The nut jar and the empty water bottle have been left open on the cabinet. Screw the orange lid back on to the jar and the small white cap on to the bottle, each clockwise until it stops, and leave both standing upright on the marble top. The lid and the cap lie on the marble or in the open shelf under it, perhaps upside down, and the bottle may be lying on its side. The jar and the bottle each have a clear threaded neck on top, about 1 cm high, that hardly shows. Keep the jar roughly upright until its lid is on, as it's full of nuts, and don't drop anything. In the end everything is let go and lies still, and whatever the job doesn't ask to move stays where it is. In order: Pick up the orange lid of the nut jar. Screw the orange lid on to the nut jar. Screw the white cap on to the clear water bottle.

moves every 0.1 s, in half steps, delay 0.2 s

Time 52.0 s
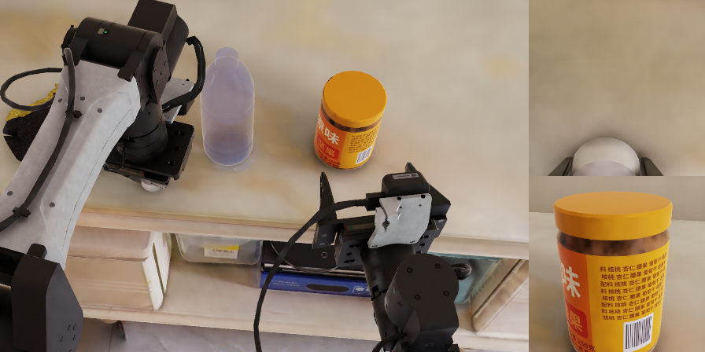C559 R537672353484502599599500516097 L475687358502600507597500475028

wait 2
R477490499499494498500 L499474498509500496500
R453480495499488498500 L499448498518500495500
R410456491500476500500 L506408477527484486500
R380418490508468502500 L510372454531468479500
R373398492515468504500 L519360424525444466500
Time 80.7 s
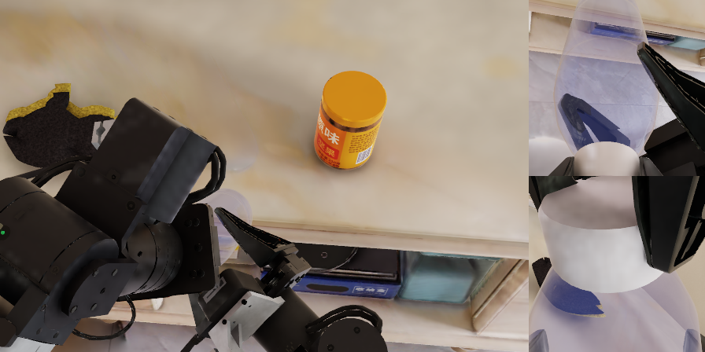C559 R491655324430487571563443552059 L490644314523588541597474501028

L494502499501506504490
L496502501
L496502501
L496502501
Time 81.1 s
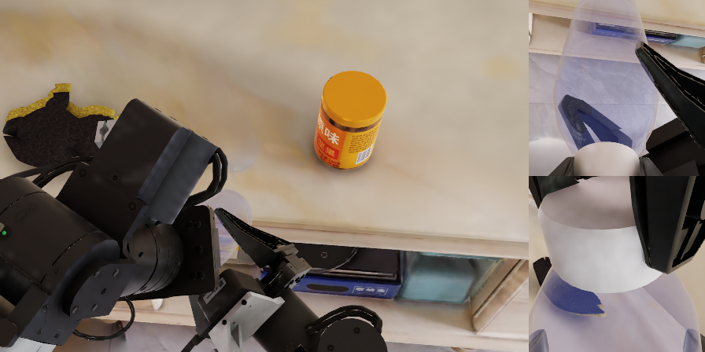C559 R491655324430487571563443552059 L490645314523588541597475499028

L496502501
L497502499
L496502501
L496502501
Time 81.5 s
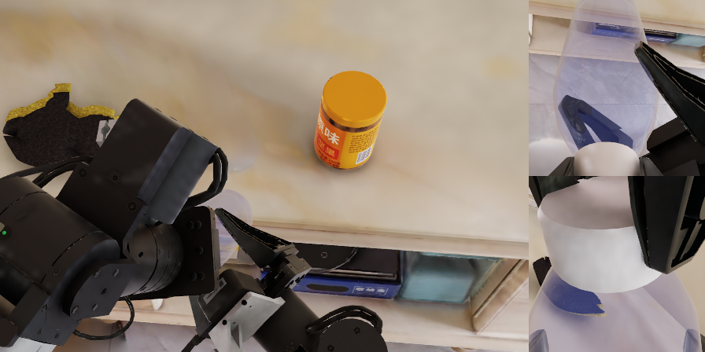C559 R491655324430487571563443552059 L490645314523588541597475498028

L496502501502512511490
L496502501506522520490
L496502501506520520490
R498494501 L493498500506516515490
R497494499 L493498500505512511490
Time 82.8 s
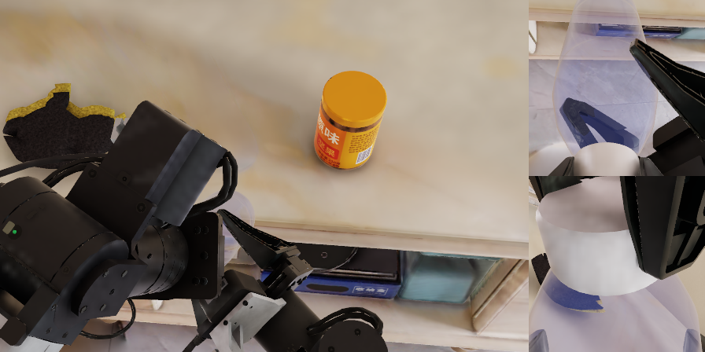C559 R492656324431487571564443552059 L491645314522589541598480491028

R497494499 L492498498503506508490
R497494499 L492498498503506508490
R497494499 L494496499502504506490
R497494499 L496494498501500504490
R497496499 L496494498501500504514
R498496501 L496494498
R502496503 L497494499501500502496
R512496514504512499490 L510488508500486486488
R517496518506516498490 L508488509498478482494
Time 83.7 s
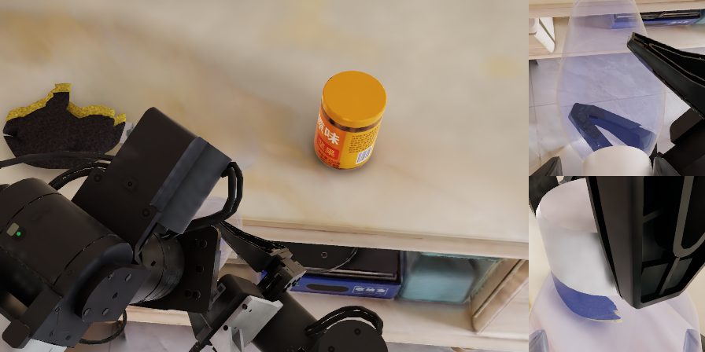C559 R489656322425487565560445558059 L489646312516590539598491480034

R518498519505516497490 L506488508497476481500
R517498518505516497490 L506490508498478482500
R513500515503514498490 L504490507498478482500
R511500512503510498490 L502492503496478483508
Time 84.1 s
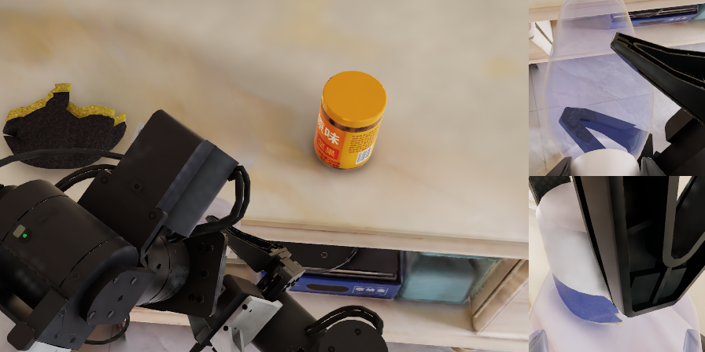C559 R490655322427487567561445557059 L490646313517590540597490479030

R508502509502508499490 L500492500495480486508
R503506505 L501496497496484491505
R499510503 L502498496498490494500
R499512503 L502498496498494497500
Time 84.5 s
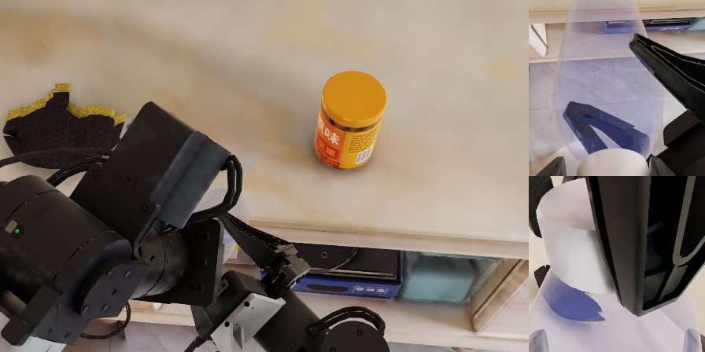C559 R491654324430485570564444552059 L490645314519589540598485486037

R498512501 L502500496
R497512499
R497512499
R498512501
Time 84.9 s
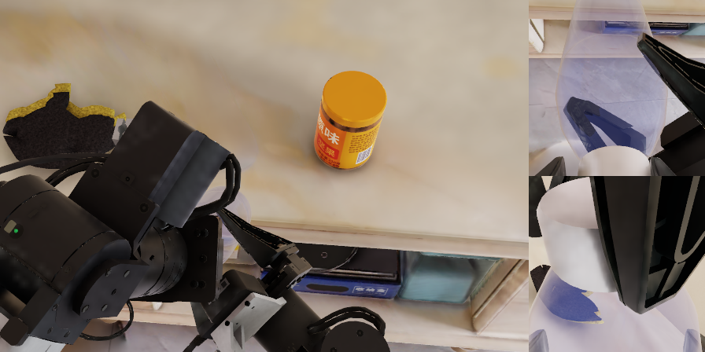C559 R491653324430484570564443551059 L490645314519589540598483490037

R498510501
R498510501
R497510499
R497510499
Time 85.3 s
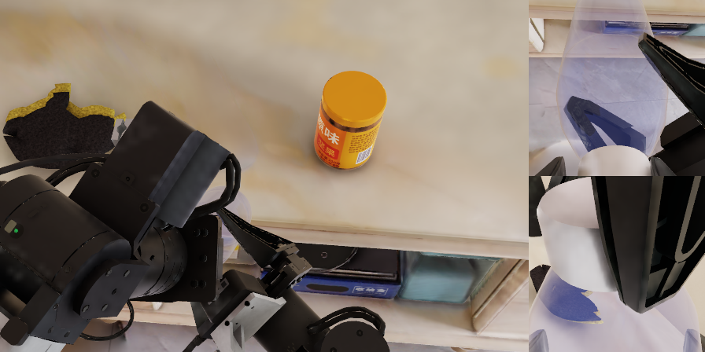C559 R491654324430485570564443552059 L490645314519590540598484491037

R500508500
R500508500
R499506498
R499506498
R500506500
R500506500
R500506500
L501496502
R499496496 L501496502
R499496496 L501496502
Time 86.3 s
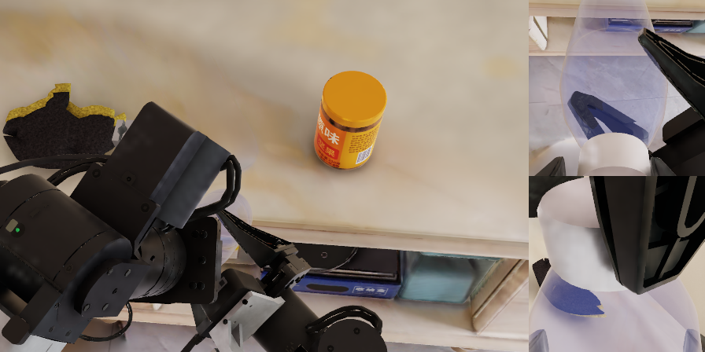C559 R491655324431486571564443552059 L489645313518590540598484490037

R499496496 L501496502
R498496494 L501488494
R497496495 L501480487
R499498496 L500474483
L499470481
L495456472
L490442461504498495500
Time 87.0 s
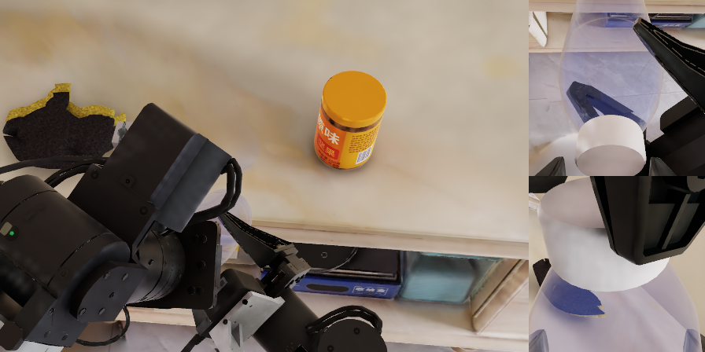C559 R491655324430486571564444552059 L489644311518590539598485489037

L476448465510492490500
L460464476515488490500
L428474472520480487500
L404484469522474485500
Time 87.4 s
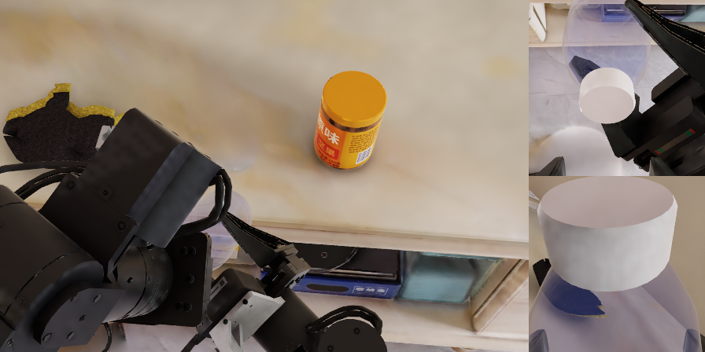C559 R491655324430486571564444552059 L487636305522589541598482488037

R506478501498500501490 L395490470522472485500
R511458505494500502490 L403490471520476487500
R513450537472504516490 L428500479513484491500
R515442572454510531490 L448506484507490493500
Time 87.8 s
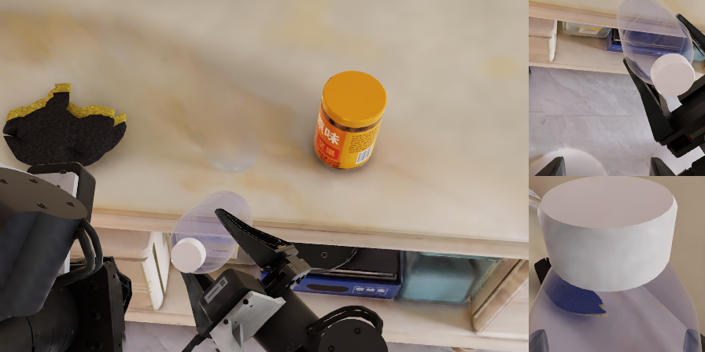C559 R492655324430490571563445555059 L470631300523579557596473499037

R515460604440516540490 L477512494
R515474618435522544490 L494514499
R512494635440528536490 L502514503
R513508641447534529490 L501514504
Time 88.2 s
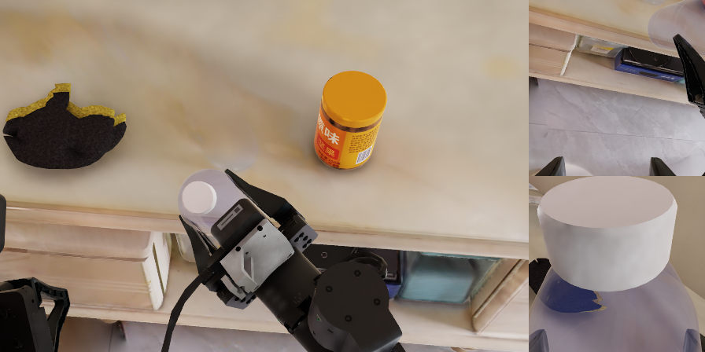C559 R493648337435501576573470562059 L464630297523575562595470502037

R515508640459536521490 L499512506
R517508636467536515490 L498512504
R519516620473534511490 L498510504
R520526607478532507490 L499506503
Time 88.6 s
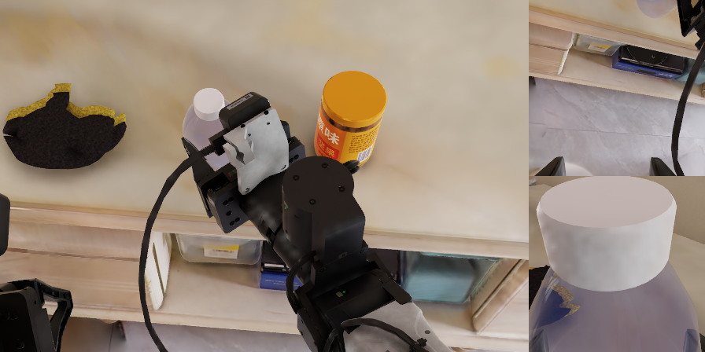C559 R493650358447516583583494555059 L464631297523576561595470502037

R517542575486524505490
R516554552491518501490
R514552532494512502490
R513548523494510499490
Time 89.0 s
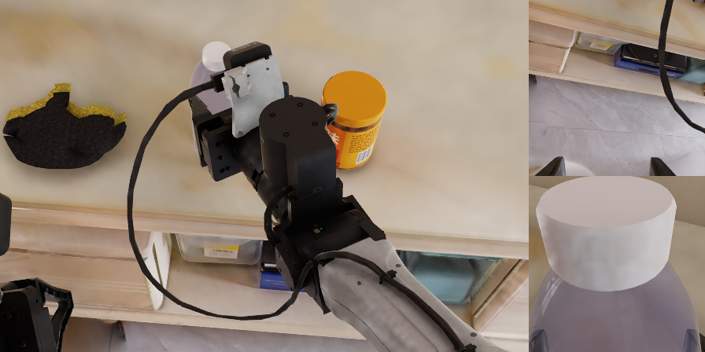C559 R494655369455522587589501545059 L464632298523576561595470502037

R513542515496508498490
R513542513495506496490
R512544511492506496490
R512542511491506494490
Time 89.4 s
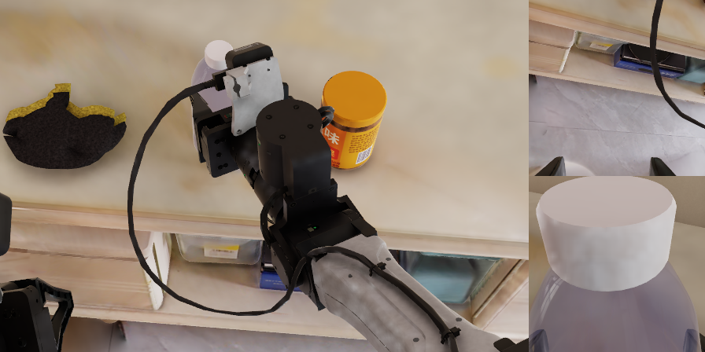C559 R494655371456519588590502544059 L464632298523576561595470502037

R512540511491506494490
R512540511491506494490
R511534509492504496490
R508522504495502496490
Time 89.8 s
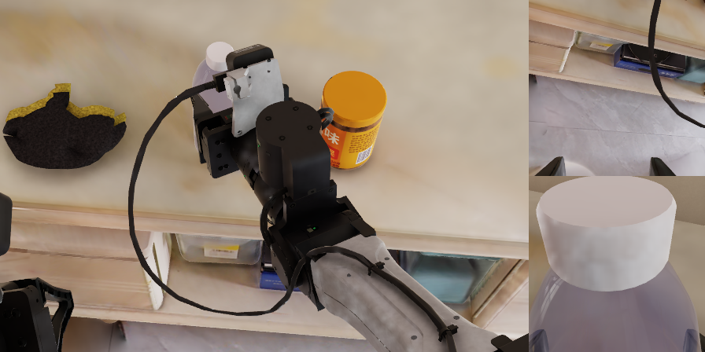C559 R495658372458521588590502543059 L464632298523576560595470502037

R503512501
R500506500
R500504500
R499504498
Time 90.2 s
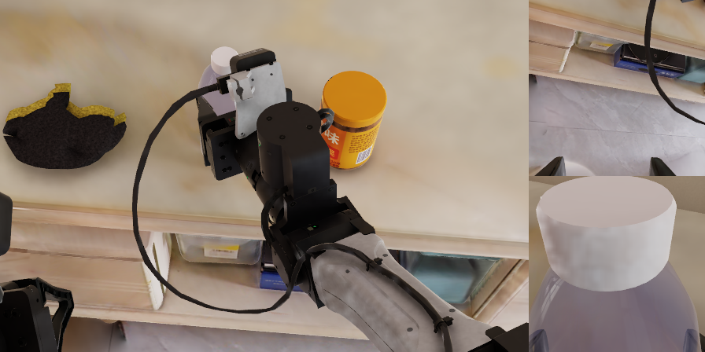C559 R496660372459523588591502542059 L464632298523576560595470502037

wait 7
R500502500500500500540
R500504500500500500540
R498500501500500500523
R498494501
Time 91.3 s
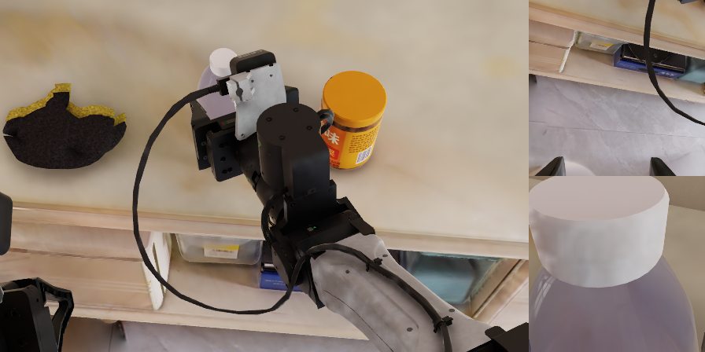C559 R496661372459524588591502542097 L464632298523576560595470502037

R498492501
R498490501
R505490487
R511486473
R523480445
R535456423507500503500
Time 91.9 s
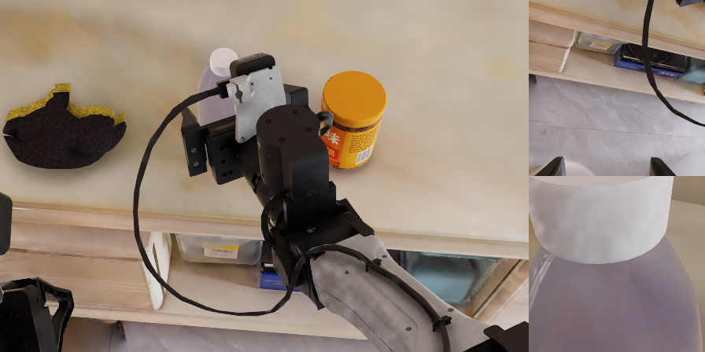C559 R496665371459527587591502542097 L464632298523576560595470502037

R535430420511500505500
R533426424511500505500
R525438444508500504500
R518448456507500503500
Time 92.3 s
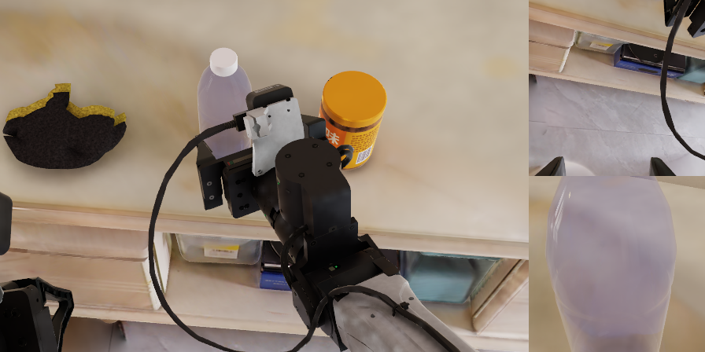C559 R502661359459526587591502542097 L464632298523576560595470502037

R511460473507500503500
R506470484505500504500
R505478489
R503480491
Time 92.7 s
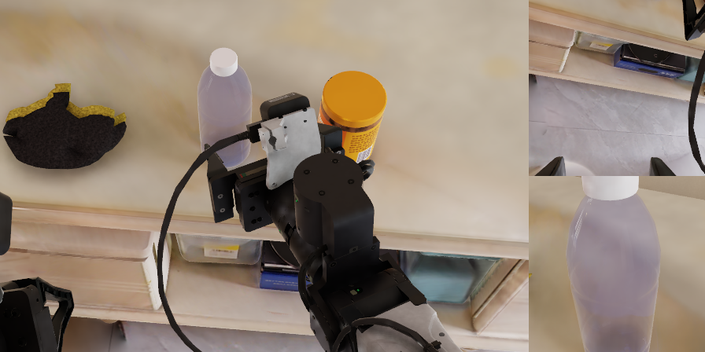C559 R504656355459525588591502542097 L464632298523576560595470502037

R503478491
R503478491
R502480492
R501486494
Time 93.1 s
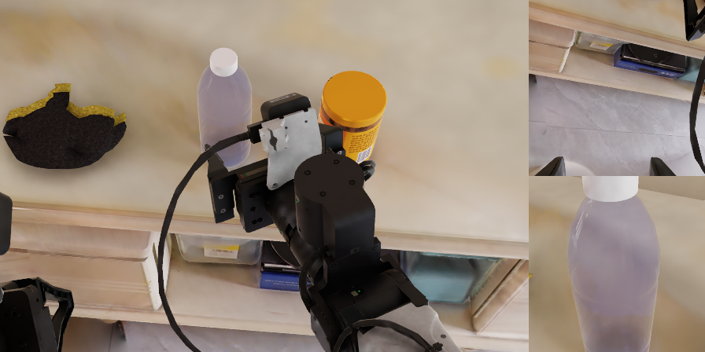C559 R504656355459525588591502542097 L464632298523576560595470502037

R501496497
hold
hold
hold
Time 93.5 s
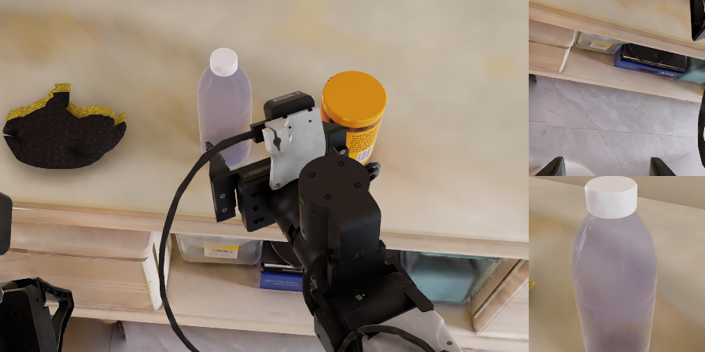C559 R504654354459523588591502542097 L464632298523576560595470502037

hold
hold
hold
hold
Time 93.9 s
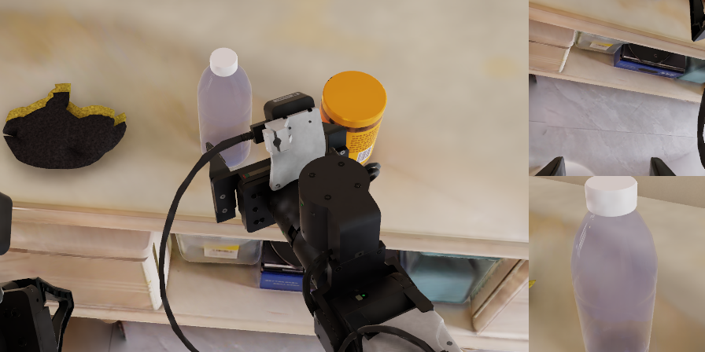C559 R504654354459523588591502542097 L464632298523576560595470502037

hold
hold
hold
hold
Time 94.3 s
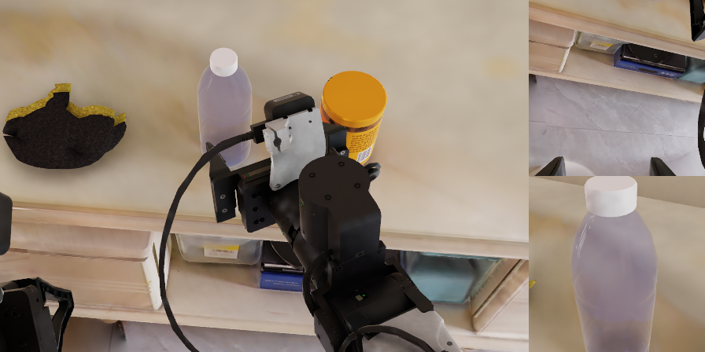C559 R504654354459523588591502542097 L464632298523576560595470502037

hold
hold
hold
